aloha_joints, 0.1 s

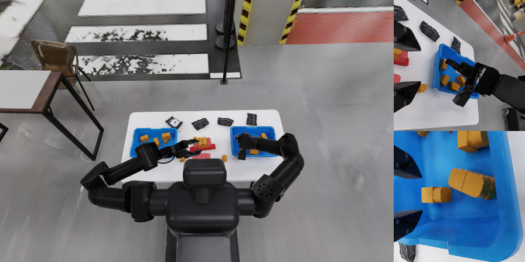R joints -79 -46 120 -84 57 2 38, 564 -293 78, 57 -10 -82, 18 98 0, 49. L joints -31 63 -49 -140 38 35 -9, 383 14 299, 41 -75 -51, -91 -31 -29, 46. Camera -197 2 1437, 52 2 -86, 0 -100 -2
[-0.535, 1.108, -0.859, -2.451, 0.667, 0.617, -0.158, 0.44, -1.380, -0.796, 2.098, -1.474, 0.994, 0.032, 0.663, 0.47]

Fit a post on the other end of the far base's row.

[-0.535, 1.108, -0.859, -2.451, 0.667, 0.617, -0.158, 0.44, -1.371, -0.785, 2.098, -1.457, 0.994, 0.034, 0.655, 0.47]
